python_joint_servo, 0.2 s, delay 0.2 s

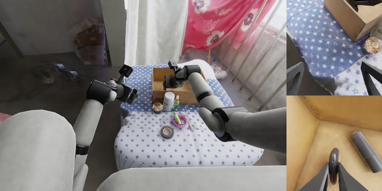R joints -25 -7 0 -63 2 50 -17, 694 -85 51, 56 35 -75, 26 -94 -24, 14. L joints 6 23 -8 -136 -7 68 -36, 545 118 135, 61 -41 -67, -57 -82 -2, 89. Torso joints 317. Base. Camera 65 62 597, 70 -2 -71, -2 -100 1
right.servo_j([-0.440, -0.116, 0.002, -1.100, 0.041, 0.881, -0.305])
right.gripper.move(0.014)
left.servo_j([0.097, 0.398, -0.135, -2.374, -0.120, 1.190, -0.624])
left.gripper.move(0.089)
torso.move(0.317)
base.move(0.000, 0.000, 0.000)

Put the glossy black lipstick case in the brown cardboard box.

right.servo_j([-0.447, -0.122, 0.007, -1.072, 0.033, 0.862, -0.312])
right.gripper.move(0.008)
